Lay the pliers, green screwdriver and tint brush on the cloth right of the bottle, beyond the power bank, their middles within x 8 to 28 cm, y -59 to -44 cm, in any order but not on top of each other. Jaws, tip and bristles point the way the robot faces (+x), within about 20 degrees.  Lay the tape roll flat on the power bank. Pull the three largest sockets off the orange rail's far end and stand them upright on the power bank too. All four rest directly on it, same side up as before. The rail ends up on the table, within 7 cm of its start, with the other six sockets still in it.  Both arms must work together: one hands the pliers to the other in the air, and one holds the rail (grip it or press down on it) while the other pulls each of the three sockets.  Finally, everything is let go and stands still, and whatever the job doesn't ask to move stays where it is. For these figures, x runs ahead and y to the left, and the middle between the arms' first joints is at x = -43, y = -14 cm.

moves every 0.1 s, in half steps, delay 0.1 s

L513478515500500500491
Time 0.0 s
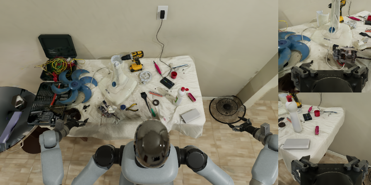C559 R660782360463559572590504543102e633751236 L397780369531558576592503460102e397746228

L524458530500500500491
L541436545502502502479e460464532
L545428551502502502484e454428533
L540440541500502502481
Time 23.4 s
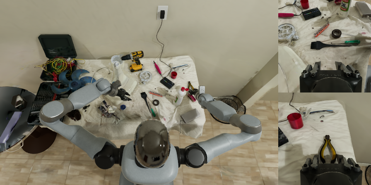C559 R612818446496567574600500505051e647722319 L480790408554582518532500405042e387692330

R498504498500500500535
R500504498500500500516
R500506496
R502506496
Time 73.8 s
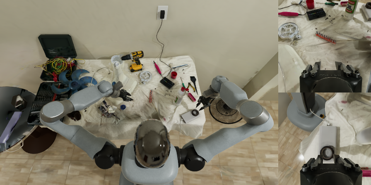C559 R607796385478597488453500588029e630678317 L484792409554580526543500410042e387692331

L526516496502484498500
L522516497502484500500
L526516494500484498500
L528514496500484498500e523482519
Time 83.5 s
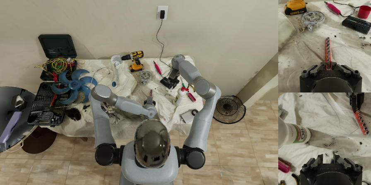C559 R559802436495599491414500551029e591697364 L521819420510571570599500486015e435715374

R427506514506484496500
R425504511506484498500
R425504507504484498500e473522514
R427506508504486498500e475528514
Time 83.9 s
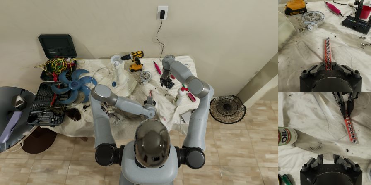C559 R546803439499600495409501541029e584699367 L521819420510571570599500486015e435715374

R422508505504488502500
R452504503504492500500
R460502504504492500500
R460502506504492498500e487520509
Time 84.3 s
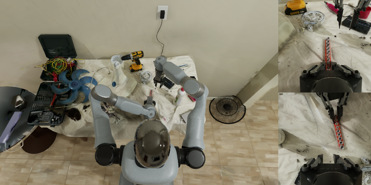C559 R535804439499600497407500536029e579703369 L521819420510571570599500486015e435715374

R454502503502492500500e485526509
R464504500500494502500
R476502503
R478502503502496500500
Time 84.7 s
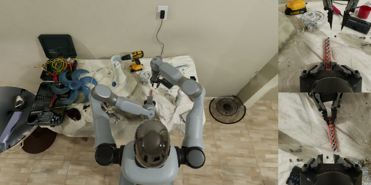C559 R529805440500600498405500531029e577706371 L521819420510571570599500486015e435715374

R478502501e498516504
R480502501502496500500e500518504
R482502499
R486500501
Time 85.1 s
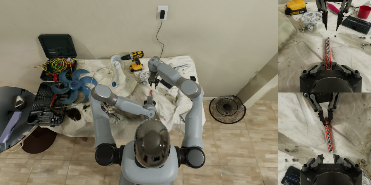C559 R525805440500600500404500529029e576707371 L521819420510571570599500486015e435715374

R486500501500498500500
R484502501
R488502499500498500500
R492500500e504512502
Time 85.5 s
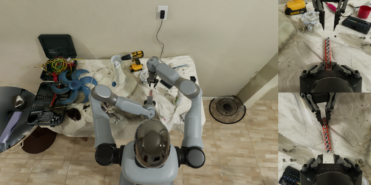C559 R523805440500600500404500528029e575708372 L521819420510571570599500486015e435715374

R496500500e506510502
hold
hold
hold
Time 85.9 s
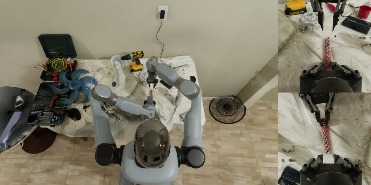C559 R523805440500600500404500528029e575710372 L521819420510571570599500486015e435715374

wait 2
R502518502
R502536502
R504544498
R500540498500498500500
R500528498
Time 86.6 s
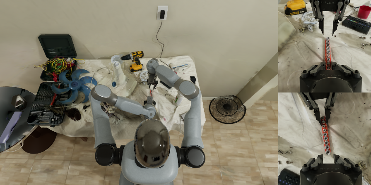C559 R523812441500600500404499528029e575713372 L521819420510571570599500486015e435715374

R500522498e508524502
R500512498500500500472e508518502
R496504496500500502472
R498498498500500500482
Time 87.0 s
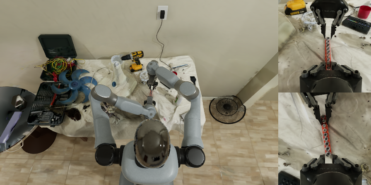C559 R523815440500600500404499528013e576716373 L521819420510571570599500486015e435715374

R498498500500500500488 L500500500500500500490
R498498500500500500488
R498498500500500500488 L500500500500500500504
R498484500
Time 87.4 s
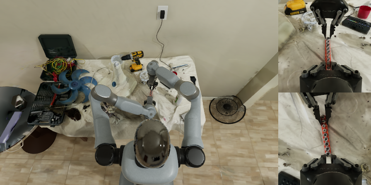C559 R523815440499600500404499528013e576715373 L521819420510571570599500486015e435715374

R500468500
R498460500
R500462500
R500478500
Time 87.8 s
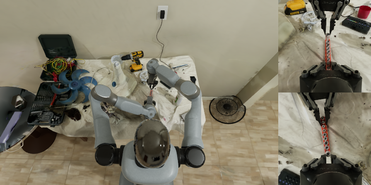C559 R523809440500600500404500528013e576713372 L521819420510571570599500486015e435715374

R500492500
hold
hold
R517496477502502500490
R533492456
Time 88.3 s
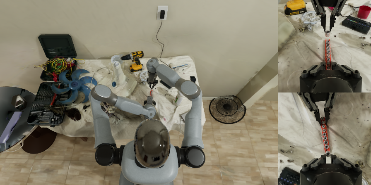C559 R524808439499600501404499529013e580710371 L521819420510571570599500486015e435715374

R541490444502502498490
R540492440504504498490
R540492438504504498490
R542490438504502498490
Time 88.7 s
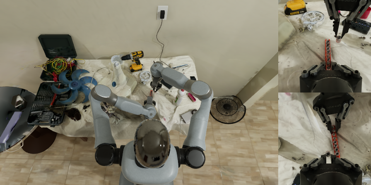C559 R532805428500600504405499532013e592704366 L521819420510571570599500486015e435715374

R540492440504502498490
R542494438502504498490e548462465
R542494438502504498490e544462463
R546494443504504496490
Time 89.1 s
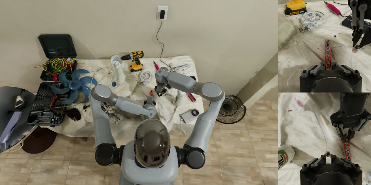C559 R540804416502600506406499535013e604698359 L521819420510571570599500486015e435715374

R546496443
R544496443502502500490
R547496445
R549498447502502498490
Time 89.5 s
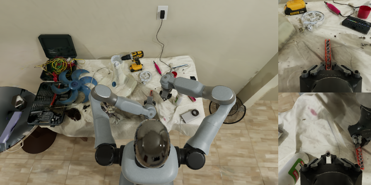C559 R549802406503600508407499537013e614694351 L521819420510571570599500486015e435715374

R551500449e545484455
R553500449500502500490
R557498455
R557500457498502502490
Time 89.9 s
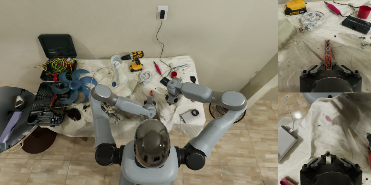C559 R560802396503600509408500539013e624693342 L521819420510571570599500486015e435715374

R559500458
R563500460496500500490
R562500462494498502490
R562502466
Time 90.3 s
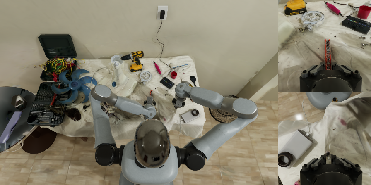C559 R572802389502600506407500538013e633694330 L521819420510571570599500486015e435715374

R564502468496500502490e536506442
R562502466e532504442
R566500472496500502490
R564502470494500502490
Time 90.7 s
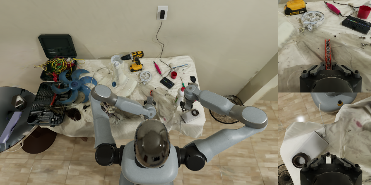C559 R585802382501600504407500537013e641697319 L521819420510571570599500486015e435715374

R566502474494500502490
R564504474496500504490
R545520483
R529534490498502502490e505504488
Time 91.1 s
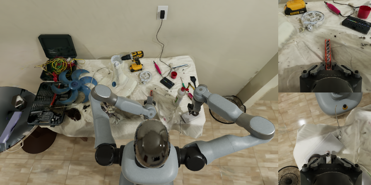C559 R597803378500600501407500537013e646702310 L521819420510571570599500486015e435715374

R511536491e496492506
R508528497
R500514500500500498515
R500508498498500500515
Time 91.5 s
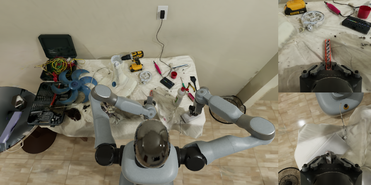C559 R598809377500600500407500537014e646702309 L521819420510571570599500486015e435715374

R500504498498500500513
hold
hold
hold
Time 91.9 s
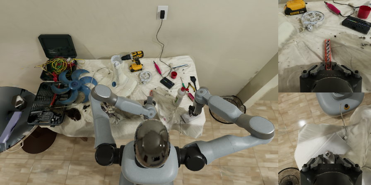C559 R598809377500600499407500537027e646702309 L521819420510571570599500486015e435715374

hold
R500486498
R500470500
R502460504
R500462504
R500476504
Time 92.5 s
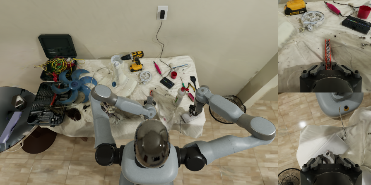C559 R598803376500600499407500537027e646701308 L521819420510571570599500486015e435715374

R500490502
hold
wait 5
R475498510504500498500
R453498519
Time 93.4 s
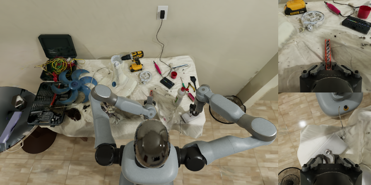C559 R597802378500600500407500538027e645699310 L521819420510571570599500486015e435715374

R437500522504500498500
R437500522506502498500
R435500522506500498500
R437502522504500496500e456464557
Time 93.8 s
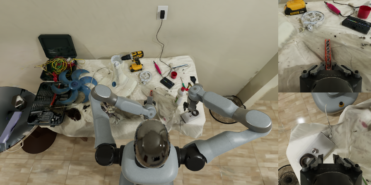C559 R584801382501600505408499539027e639693319 L521819420510571570599500486015e435715374

R436502526504500496500e452466561
R438500530
R440500532504500498500
R442500536
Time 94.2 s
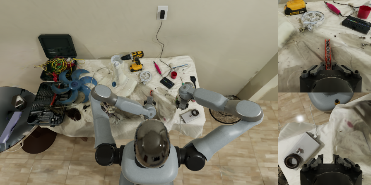C559 R571801388503600507408500539027e630688330 L521819420510571570599500486015e435715374

R442502536
R443502541
R443502543502498500500
R443502545
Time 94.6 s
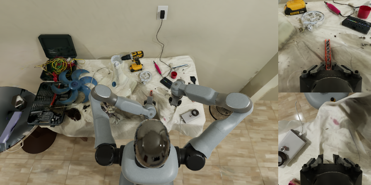C559 R560801395503600508408500538027e620686341 L521819420510571570599500486015e435715374

R445502547500498500500
R447504549
R451504551498496502500
R453506549
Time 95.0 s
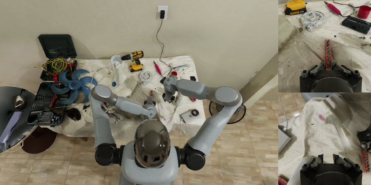C559 R549801404503600507407500536027e610687350 L521819420510571570599500486015e435715374

R455508553498498502500e443506541
R453510551496496502500e439510540
R459510556
R459512556498496500500
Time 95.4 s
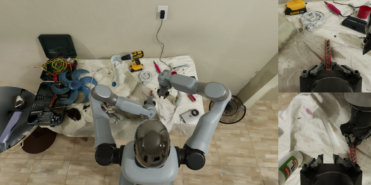C559 R540803414501600505406500534027e599689357 L521819420510571570599500486015e435715374

R457514555496494502500
R457516555
R459516556498498500500
R457518553496496502500e454556537
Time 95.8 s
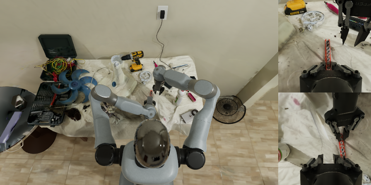C559 R532805424501600503405500530028e589696364 L521819420510571570599500486015e435715374

R457520553496496502500e456564535
R457522553498496502500
R463528542
R476536531
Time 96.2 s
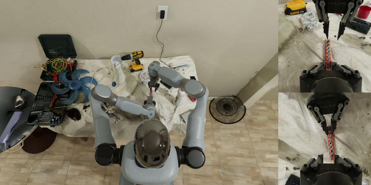C559 R524809434500600501404500527028e581705370 L521819420510571570599500486015e435715374

R489536513e489546513
R496532504e503542508
R496518498498500502473
R500508500498500502473
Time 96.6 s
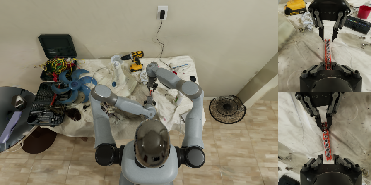C559 R522814435500600501404500527017e578711372 L521819420510571570599500486015e435715374

R500502502500500500483
R500502500500502500489
R500502500500502500489
R500502500500500500489
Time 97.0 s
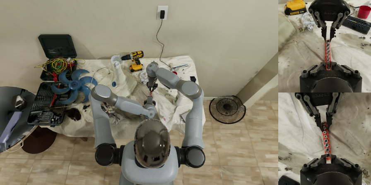C559 R523814436500600501404499527012e578712372 L521819420510571570599500486015e435715374

R500488500
R500472500
R500460502
R500460502
